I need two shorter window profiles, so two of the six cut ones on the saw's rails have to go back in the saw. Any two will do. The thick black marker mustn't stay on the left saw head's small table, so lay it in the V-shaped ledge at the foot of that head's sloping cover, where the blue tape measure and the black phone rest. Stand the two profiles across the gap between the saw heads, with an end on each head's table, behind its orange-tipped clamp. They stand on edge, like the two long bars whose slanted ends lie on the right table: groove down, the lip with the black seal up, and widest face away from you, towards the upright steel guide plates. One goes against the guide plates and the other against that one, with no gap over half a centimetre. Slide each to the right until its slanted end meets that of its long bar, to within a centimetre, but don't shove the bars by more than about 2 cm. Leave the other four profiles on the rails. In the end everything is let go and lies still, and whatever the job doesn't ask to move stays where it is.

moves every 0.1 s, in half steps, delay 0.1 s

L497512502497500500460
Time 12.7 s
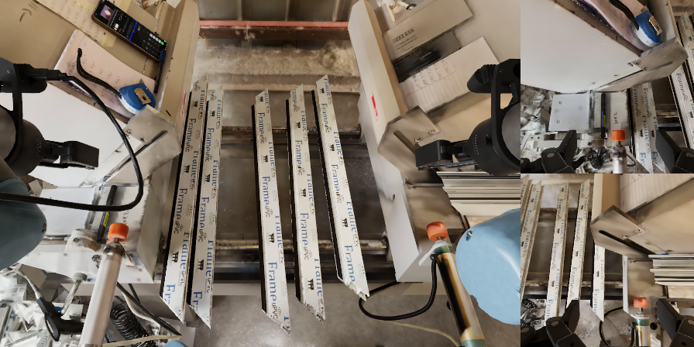C553 R576617340498588547600501503087 L427617339501587550600500499087

L495524504496500498460
L492532506496500498460
L494528505496500498460
L492528506496500498475
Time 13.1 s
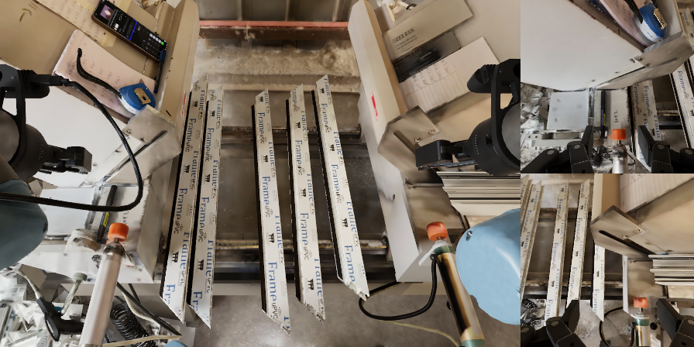C553 R576617340498588547600501503087 L426621340502588548600499499044

L491530504494500499485
L492534506
L492534506494500499500
L492534506
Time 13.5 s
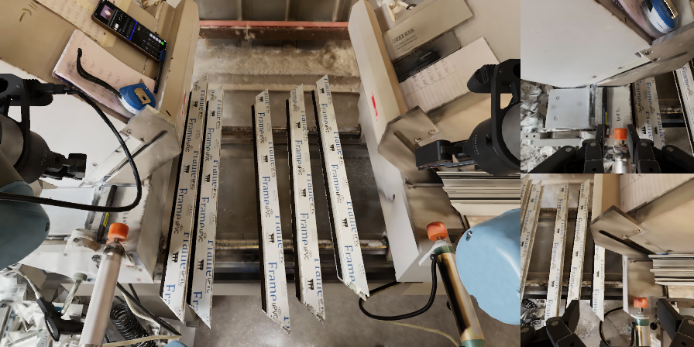C553 R576617340498588547600501503087 L424626341502589546600498499029

L492532506495500496500
L494528505
L494528505496500498500
L494530505494500499500
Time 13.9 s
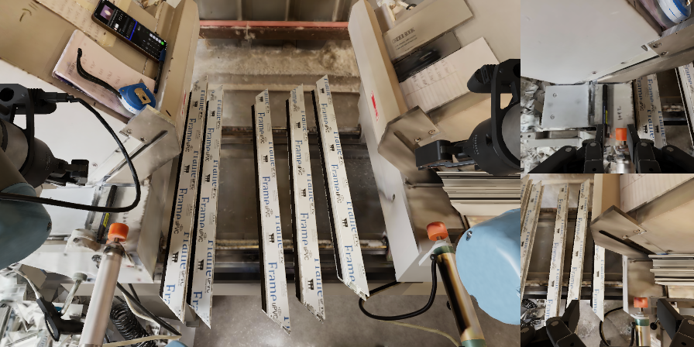C553 R576617340498588547600501503087 L423632341504590544600497499029

L492532506494500499500
L493532508496500498500
L492532506496500498500
L492534506
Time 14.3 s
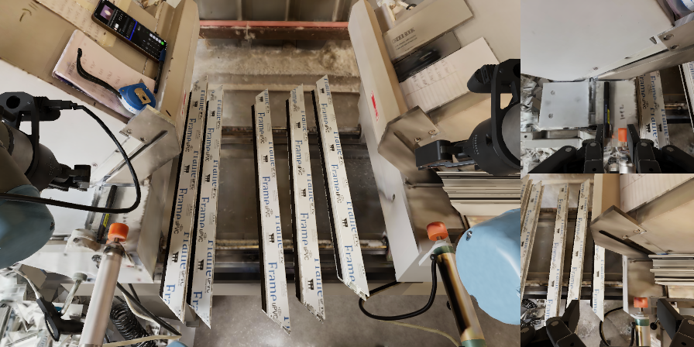C553 R576617340498588547600501503087 L422637342504591541600496499029

L494530505496502498500
L496530505
L498528507496500498500
L496532508
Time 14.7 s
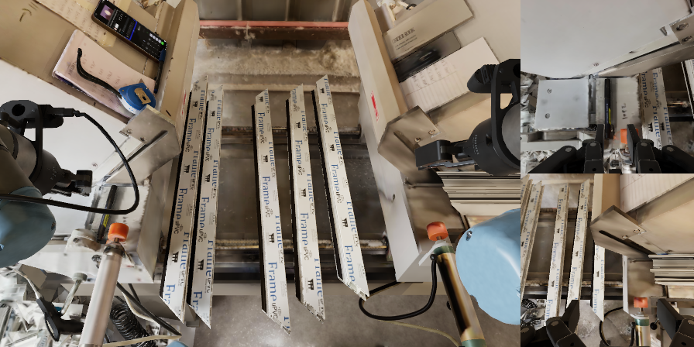C553 R576617340498588547600501503087 L421643343506592539600495498029

L496532508494500499500
L496534508
L496534508
L498530507
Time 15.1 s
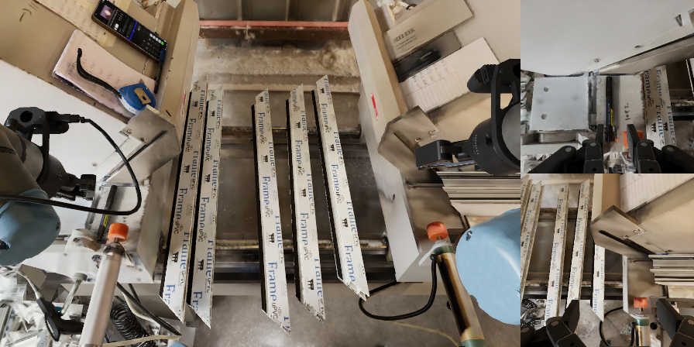C553 R576617340498588547600501503087 L420648345506593537600494499029

L498528507497500500500
L499530508
L499532508
L500534507
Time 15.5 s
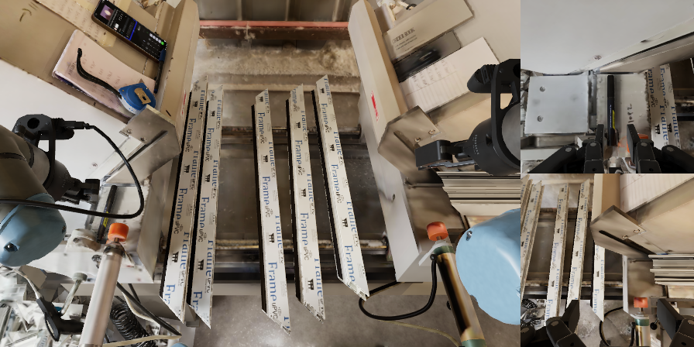C553 R576617340498588547600501503087 L420654346506593536600494499029

L499532508499500498500
L499530508
L499526508
L501518504
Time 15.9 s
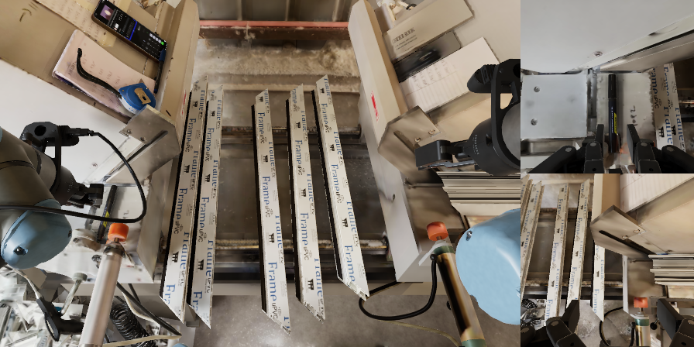C553 R576617340498588547600501503087 L420659347507593535600493499029

L501518504
L501516504
L502520506497500500500
L502518506
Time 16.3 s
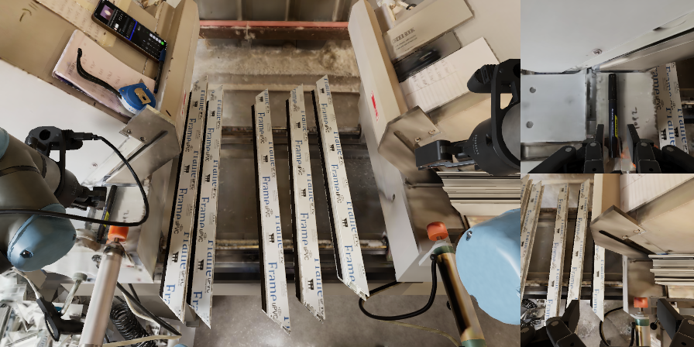C553 R576617340498588547600501503087 L420662348507593535600493499029

L502516506
L499514506
L501514504
L500512503
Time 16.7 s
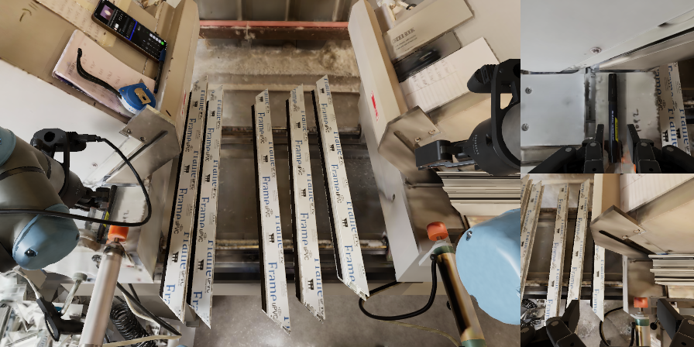C553 R576617340498588547600501503087 L420665349507594534600493499029

L502510503
L500510503
L502510503
L500508503
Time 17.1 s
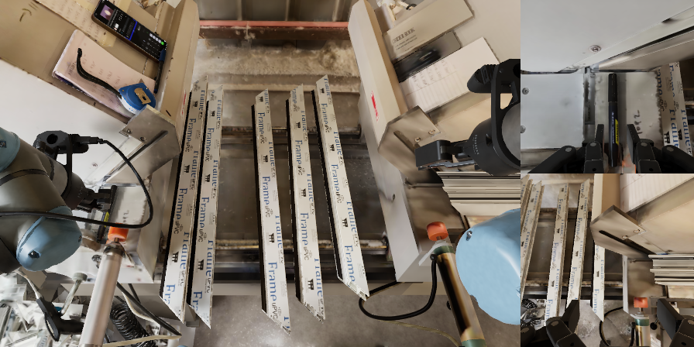C553 R576617340498588547600501503087 L420666349507594534600493499029

L501508502
L500508503
L501506502
L500506503
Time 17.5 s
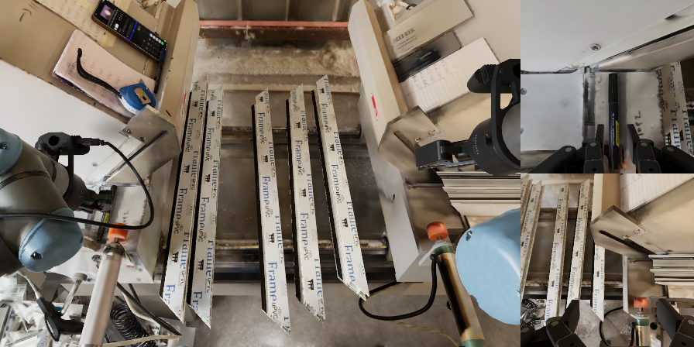C553 R576617340498588547600501503087 L420668350507594534600493499029

L501506502
L501506502
L501506502
L500506503
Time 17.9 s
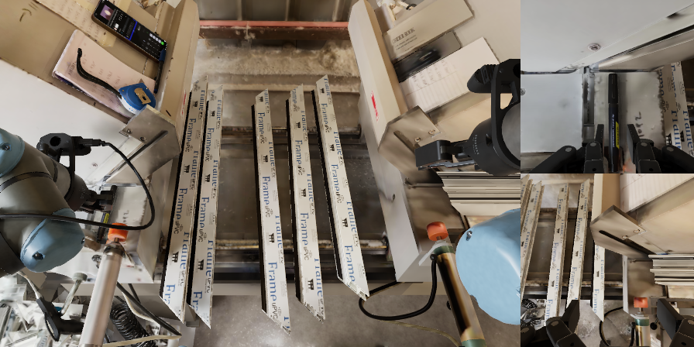C553 R576617340498588547600501503087 L420668350507594534600493499029

L500508503
L501506502
L501506502
L500504500
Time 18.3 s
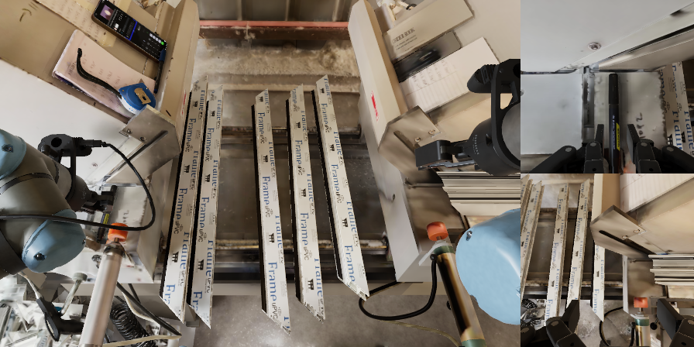C553 R576617340498588547600501503087 L420669350507594534600493499029

hold
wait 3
L500502500
L501504502
L501506502
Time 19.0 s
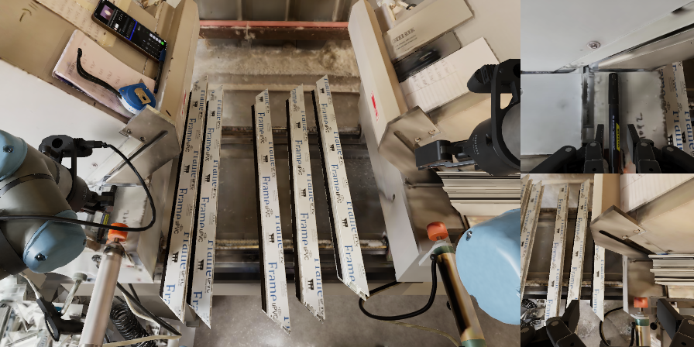C553 R576617340498588547600501503087 L420670350507594534600493499029

L501506502
L501506502
L501506502
L501508502
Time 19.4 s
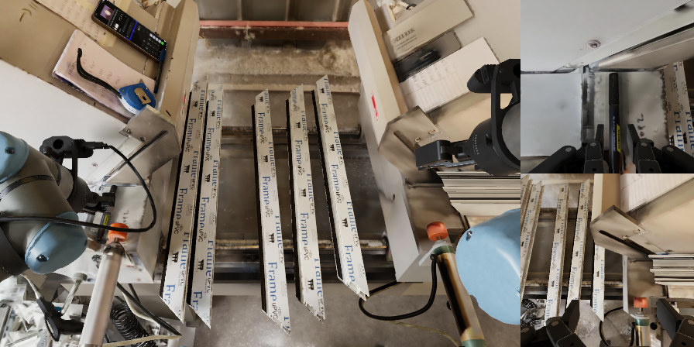C553 R576617340498588547600501503087 L420671351507594534600493499029

L500508500
L501506502
L501506502
L501506502
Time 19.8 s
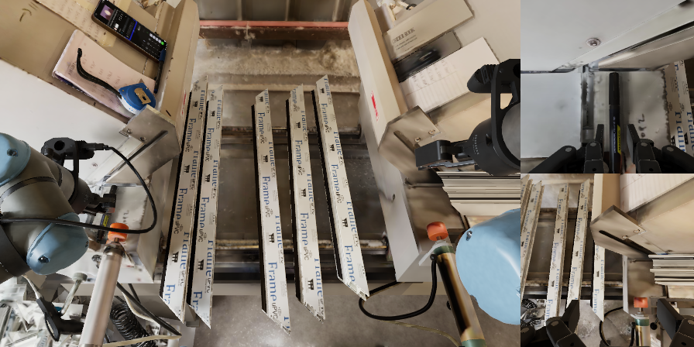C553 R576617340498588547600501503087 L420672351507594534600493499029

L503506500
L503506500
L501506502
L500508500
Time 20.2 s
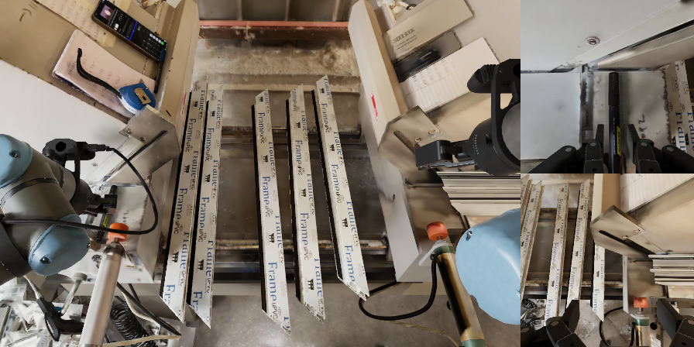C553 R576617340498588547600501503087 L420673351507594534600493499029

L501506502
L503508500
L501506502
L500506500
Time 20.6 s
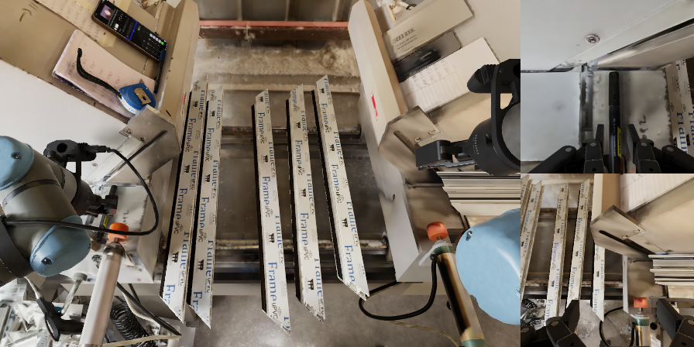C553 R576617340498588547600501503087 L420674351507594534600493499029

L501506502
L501506502
L501506502
L501506502
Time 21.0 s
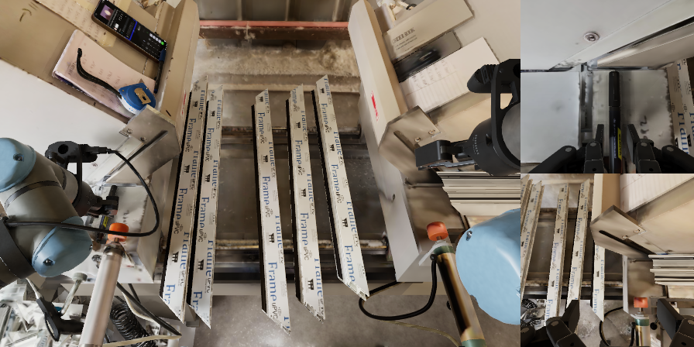C553 R576617340498588547600501503087 L420675351507594534600493499029

L501506502
L501504502
L501504502
L501506502
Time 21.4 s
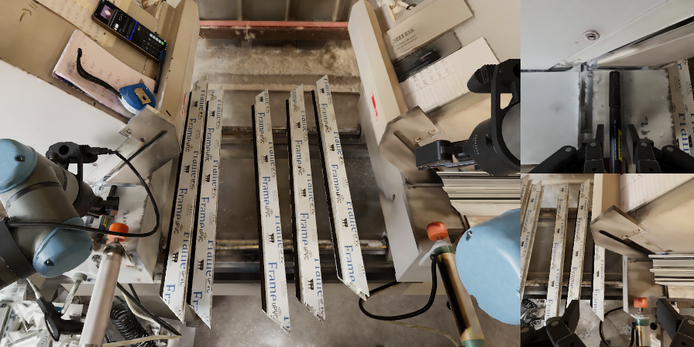C553 R576617340498588547600501503087 L420675352507594534600493499029

L501506502
L501506502
L502506503
L502504503
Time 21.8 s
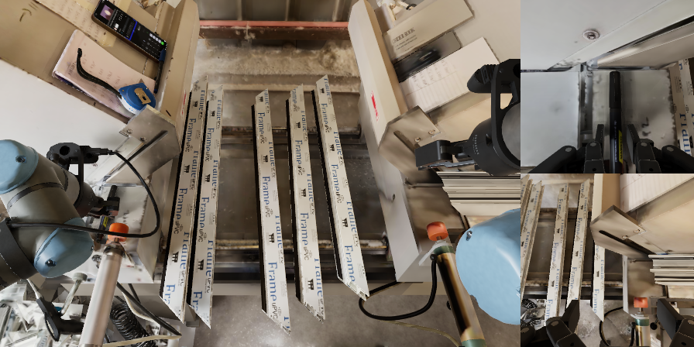C553 R576617340498588547600501503087 L420676352507594534600493499029

L501504502
L501504502
L501506502
L501506502
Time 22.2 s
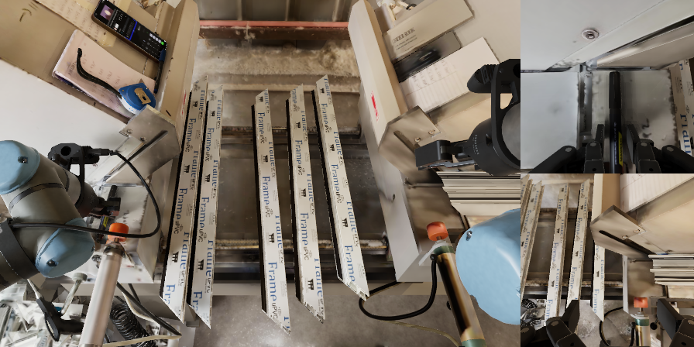C553 R576617340498588547600501503087 L421677352507594534600493499029

L501506502
L500500500
hold
L502498499
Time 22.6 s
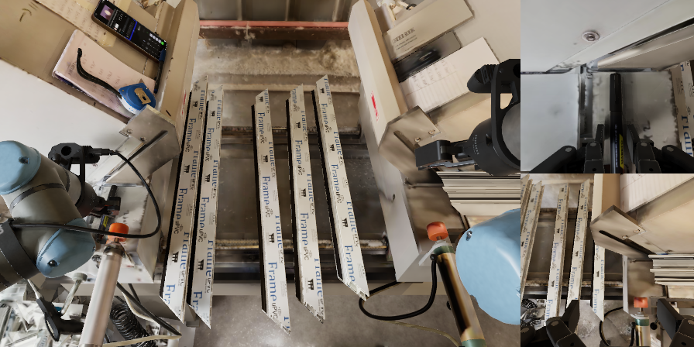C553 R576617340498588547600501503087 L420677352507594534600493499029

L500496500
hold
hold
hold
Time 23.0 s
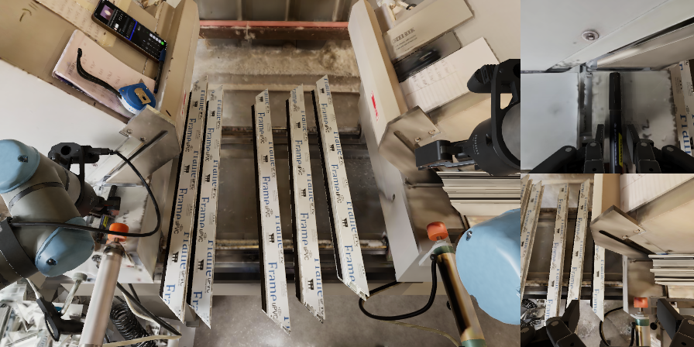C553 R576617340498588547600501503087 L420677352507594534600493499029

hold
L498500501501500502471
L498500501501500502471
L501466502500500500473
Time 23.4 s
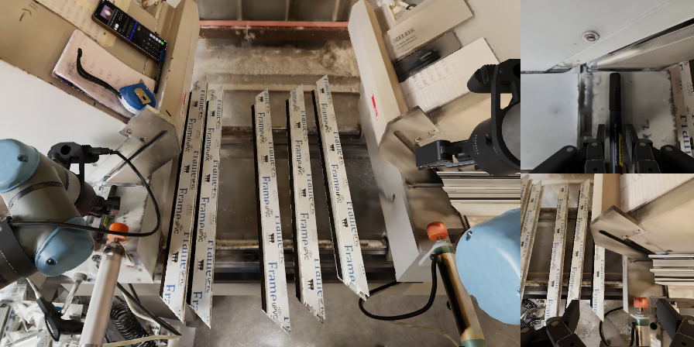C553 R576617340498588547600501503087 L420676353506594535600494499013

L506430501500500500486
L507436502500500500486
L504474502500500500486
hold
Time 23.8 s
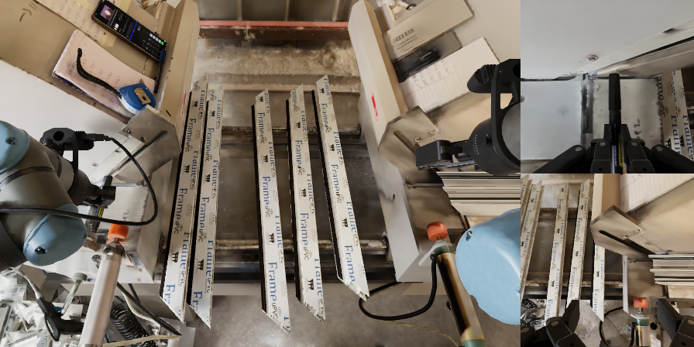C553 R576617340498588547600501503087 L421668353506594534600494499013

hold
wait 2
L504476492
L510452483
L519410476
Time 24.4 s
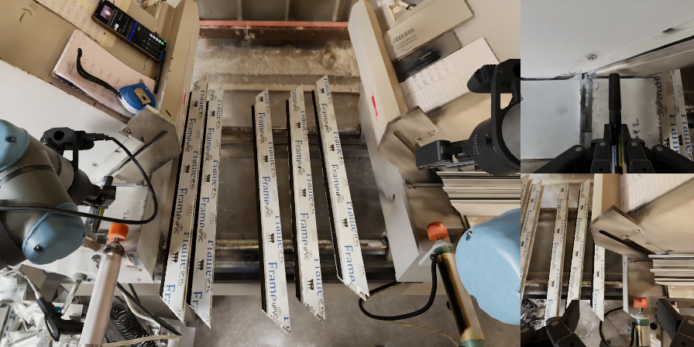C553 R576617340498588547600501503087 L422664351507594534600493499013

L527392472
L539378478502500503490
L548380484
L558382494
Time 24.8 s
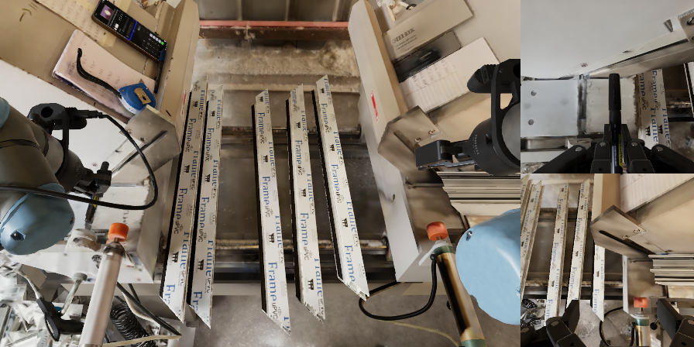C553 R576617340498588547600501503087 L428644348506594535600494499013

L560382497501498502490
L561386502502498503490
L560384503
L559388516502500503490
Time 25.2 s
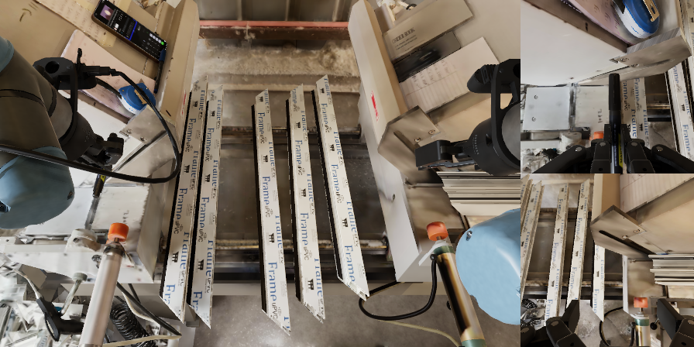C553 R576617340498588547600501503087 L439623347504593536600496499013

L559390528
L553406560502500503490
L547418582
L528456574
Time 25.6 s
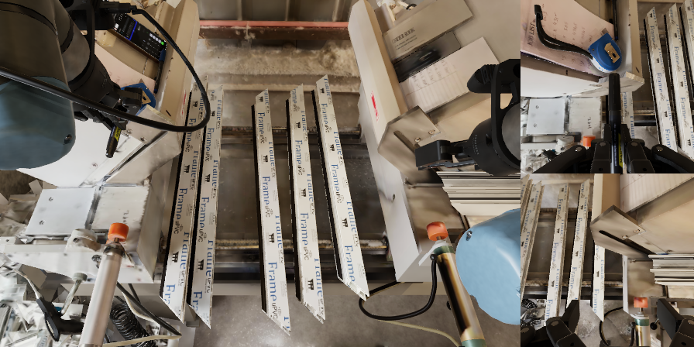C553 R576617340498588547600501503087 L448605357503593537600497499013

L513478550
L503498530
L504494535501500502490
L505494534
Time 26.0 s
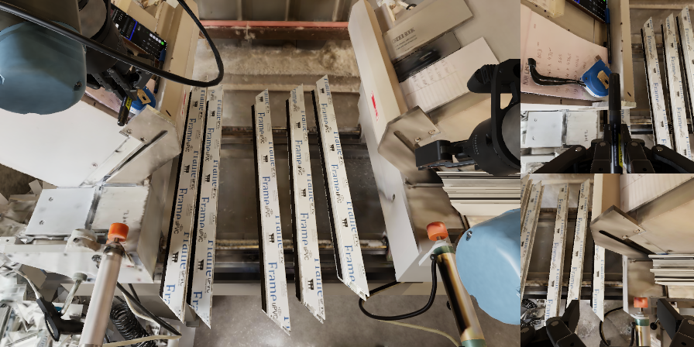C553 R576617340498588547600501503087 L450602365503593537600497499013

L504496535
L504496532
L504496532
L503498530
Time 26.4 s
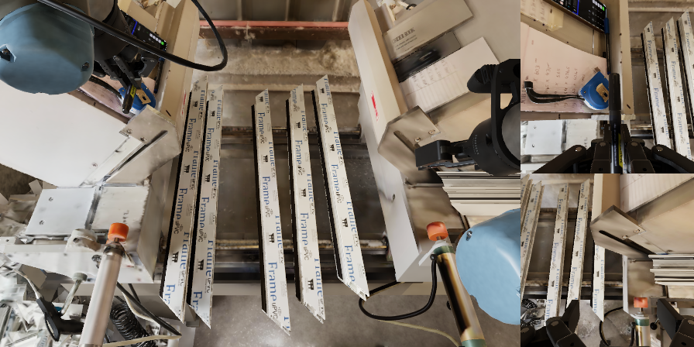C553 R576617340498588547600501503087 L451601370502593537600498499013

L500500533
L500502533503500500490
L501502534
L501504534
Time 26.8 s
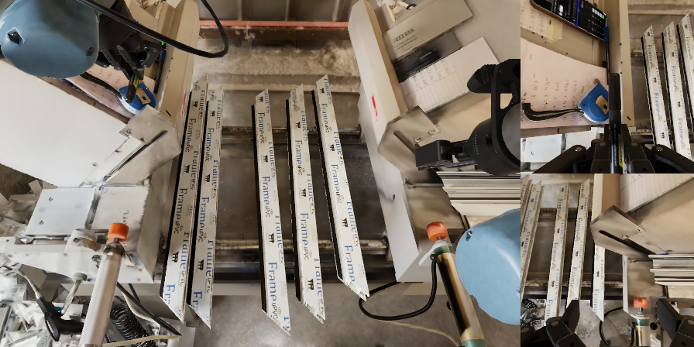C553 R576617340498588547600501503087 L451601376502592538600498499013

L499504536
L500504533
L500502533
L500504533
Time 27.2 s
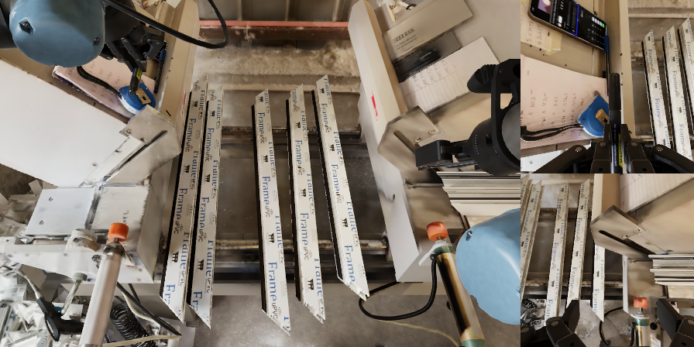C553 R576617340498588547600501503087 L451602382502592538600498499013

L500502533
L500504533
L501504534
L501504534
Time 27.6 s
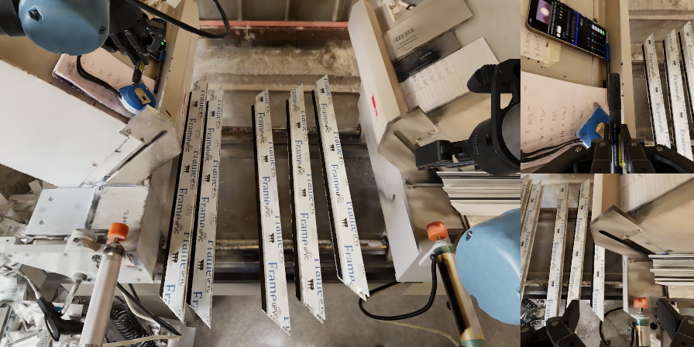C553 R576617340498588547600501503087 L450603388502592538600498499013

L501504534501498502490
L498504534
L500504533
L500504533
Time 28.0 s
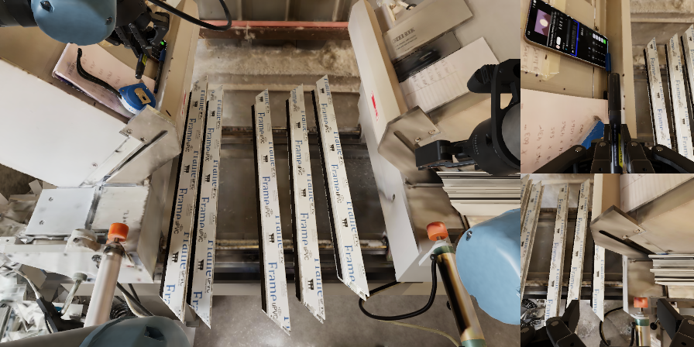C553 R576617340498588547600501503087 L450603394501592538600499500013

L500504533
L500504533
L500504533
L501504534
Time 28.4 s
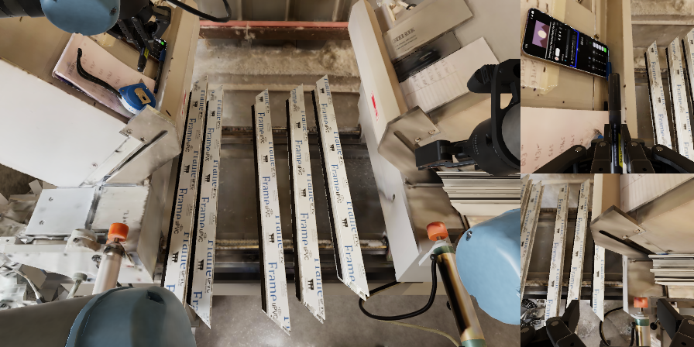C553 R576617340498588547600501503087 L450604400501592539600499500013

L499504536
L501504534
L500504533
L500504533
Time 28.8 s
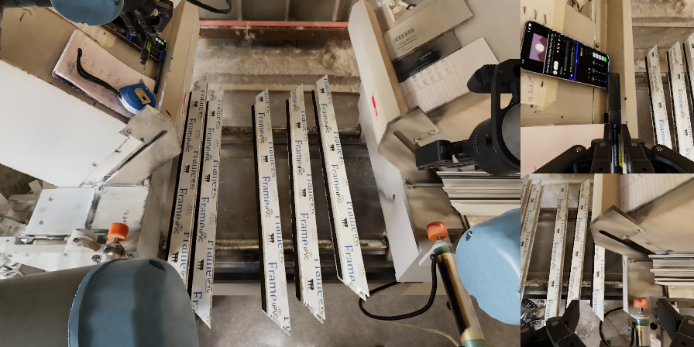C553 R576617340498588547600501503087 L450605406501592538600499500013

L500504533
L501504534
L501506534
L501504534
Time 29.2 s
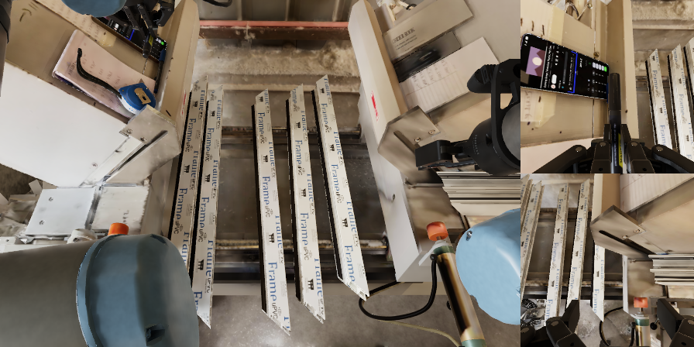C553 R576617340498588547600501503087 L450605412501592539600499500013

L500506533
L500504533500500503490
L500506530
L501506532
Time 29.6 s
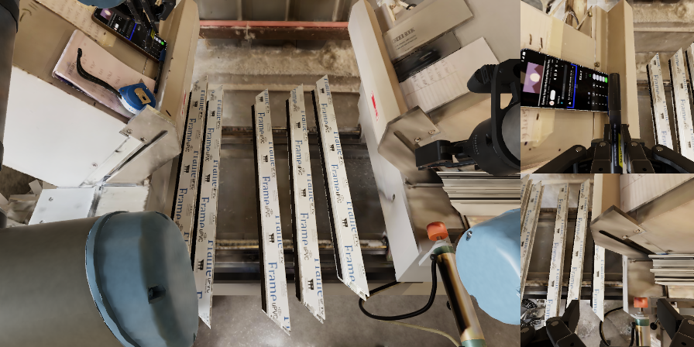C553 R576617340498588547600501503087 L450606418500592539600500500013

L501506532
L501506534
L500506533
L500506533
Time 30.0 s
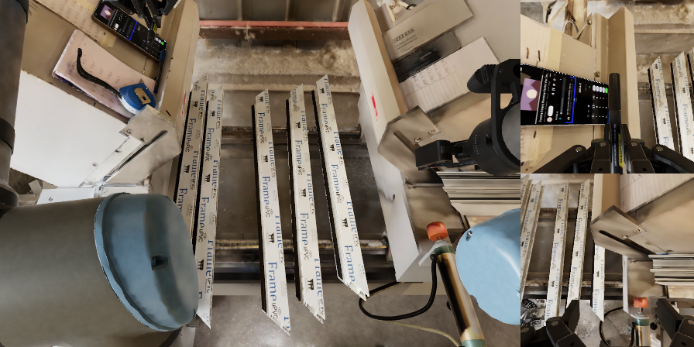C553 R576617340498588547600501503087 L450607423500592539600500500013

L500504533
L500504533
L501506532
L501508532
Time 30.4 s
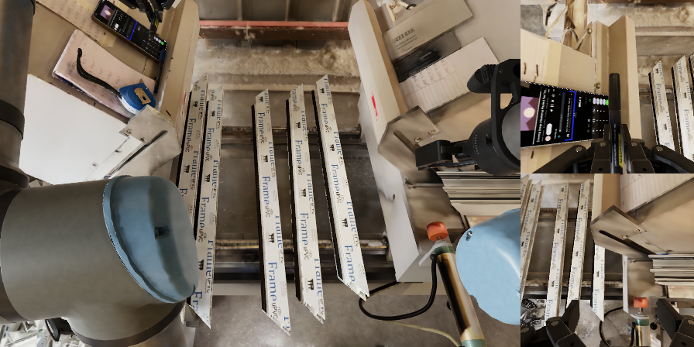C553 R576617340498588547600501503087 L449607429500592539600500500013

L501508532
L500508533
L500508533
L500508533
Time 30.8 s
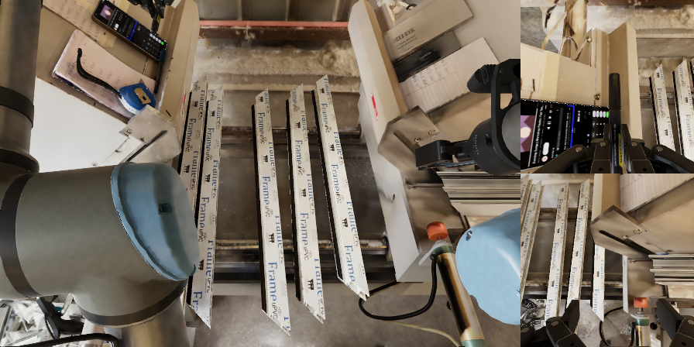C553 R576617340498588547600501503087 L449608435500592539600500500013

L500508533
L500508533
L500508533
L500512530
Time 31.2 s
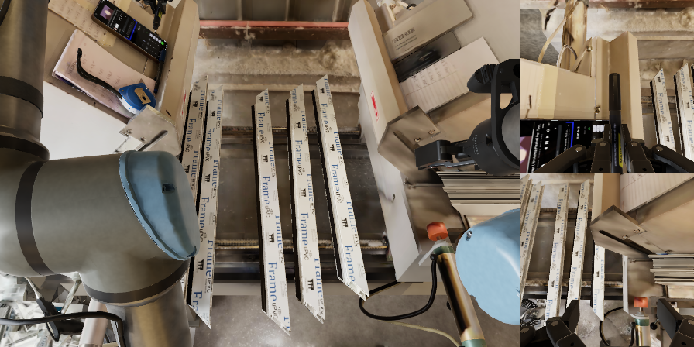C553 R576617340498588547600501503087 L449609441500592539600500500013

L500516530501500502490
L499518528
L498516531
L498516531
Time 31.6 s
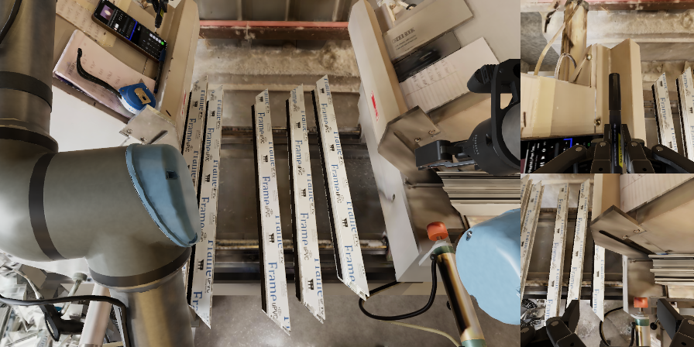C553 R576617340498588547600501503087 L448612446499592539600501500013

L498516531
L497516530
L499516528
L498520527
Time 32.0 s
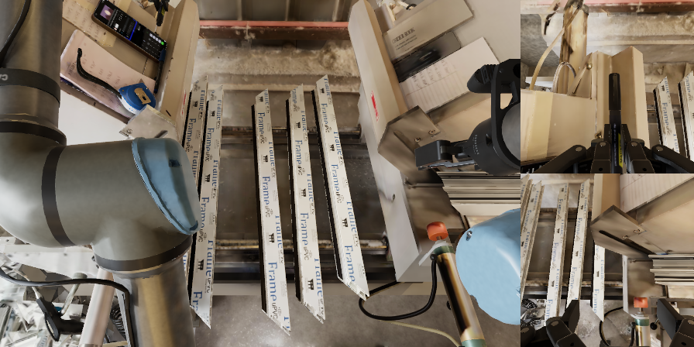C553 R576617340498588547600501503087 L448614452499592539600501500013

L499522526
L498522524
L498520521
L497518520
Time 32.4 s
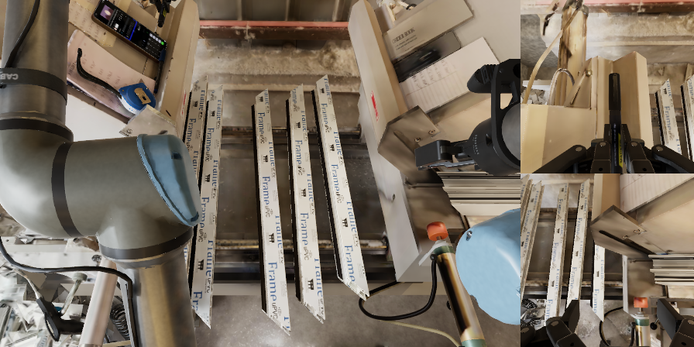C553 R576617340498588547600501503087 L447618456499592539600501500013

L499518518
L499514518
L499514516
L500512513
